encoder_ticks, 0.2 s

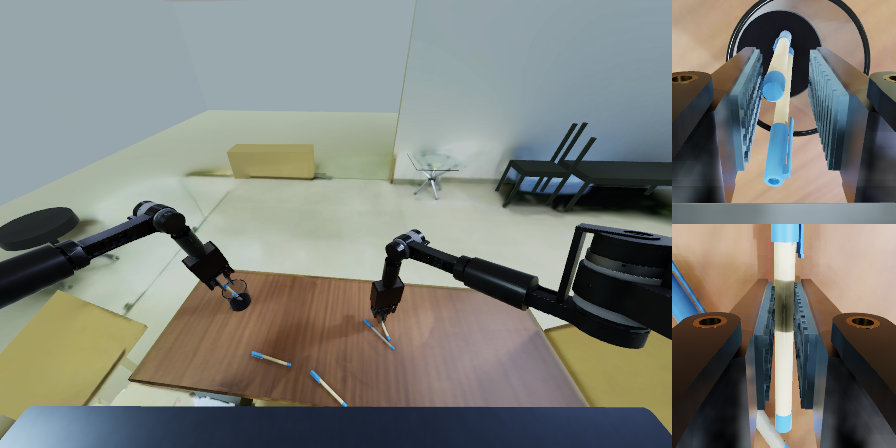R joints -24 90 -33 76 71 21, 541 -160 22, 0 -1 -100, 26 -97 0, 9. L joints 11 43 -69 99 -69 106, 608 400 137, 20 0 -98, 76 -63 16, 21. Torso joints 324. Base. Camera 106 -1 820, 78 1 -63, 0 -100 -1
1776,3072,1668,2915,2851,2284,9,2174,2533,1260,3170,1262,3248,21,324,0,0,2048

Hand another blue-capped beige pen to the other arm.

1797,3027,1586,2922,2864,2295,7,2148,2508,1222,3156,1240,3245,24,324,0,0,2048
